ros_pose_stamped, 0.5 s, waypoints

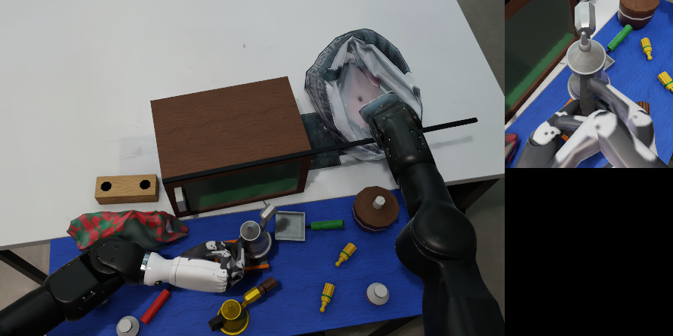R 649 -301 79, -13 14 -98, 98 16 -10, 78, tips -75 69 154, -80 162 161, -83 101 130, -110 121 131, -97 103 84. L 403 33 141, 50 -58 -65, -78 -63 -4, 12, tips 65 102 153, 68 139 158, 74 111 130, 101 133 132, 88 112 84. Camera 140 38 957, 46 -5 -89, -11 -99 0
right_pose: {position: {x: 0.6493, y: -0.3005, z: 0.0786}, orientation: {x: -0.648, y: -0.756, z: -0.011, w: 0.094}}
right_gripper: {position: 0.0782}
right_thumb: {thumb_x: -0.0748, thumb_y: 0.0692, thumb_z: 0.1537}
right_index: {index_x: -0.0798, index_y: 0.1619, index_z: 0.1605}
right_middle: {middle_x: -0.0828, middle_y: 0.1013, middle_z: 0.1297}
right_ring: {ring_x: -0.1103, ring_y: 0.1209, ring_z: 0.1308}
right_little: {little_x: -0.0965, little_y: 0.1033, little_z: 0.0844}
left_pose: {position: {x: 0.4025, y: 0.0330, z: 0.1407}, orientation: {x: 0.815, y: -0.400, z: 0.385, w: 0.165}}
left_gripper: {position: 0.0116}
left_thumb: {thumb_x: 0.0648, thumb_y: 0.1020, thumb_z: 0.1529}
left_index: {index_x: 0.0681, index_y: 0.1387, index_z: 0.1575}
left_middle: {middle_x: 0.0737, middle_y: 0.1107, middle_z: 0.1300}
left_ring: {ring_x: 0.1013, ring_y: 0.1330, ring_z: 0.1324}
left_little: {little_x: 0.0885, little_y: 0.1119, little_z: 0.0838}

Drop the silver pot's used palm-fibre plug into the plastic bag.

right_pose: {position: {x: 0.6518, y: -0.2946, z: 0.0803}, orientation: {x: -0.644, y: -0.759, z: -0.015, w: 0.092}}
right_gripper: {position: 0.0830}
right_thumb: {thumb_x: -0.0748, thumb_y: 0.0696, thumb_z: 0.1537}
right_index: {index_x: -0.0799, index_y: 0.1615, index_z: 0.1607}
left_pose: {position: {x: 0.4034, y: 0.0349, z: 0.1415}, orientation: {x: 0.813, y: -0.403, z: 0.386, w: 0.166}}
left_gripper: {position: 0.0000}
left_thumb: {thumb_x: 0.0648, thumb_y: 0.1018, thumb_z: 0.1530}
left_index: {index_x: 0.0681, index_y: 0.1385, index_z: 0.1575}
